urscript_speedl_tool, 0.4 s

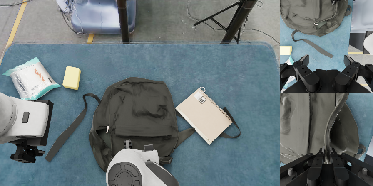R -46 742 63, -3 98 22, 11 22 -97, 9. L -267 528 102, 2 100 2, 0 2 -100, 85. Camera 847, -1 92 39, 100 1 0

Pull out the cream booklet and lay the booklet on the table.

speedl(in_tool([-0.001, 0.000, 0.000, 0.00, 0.00, 0.00]), a=5) # right
rq_move(255) # right
speedl(in_tool([0.000, 0.000, 0.000, 0.00, 0.00, 0.00]), a=5) # left
rq_move(0) # left
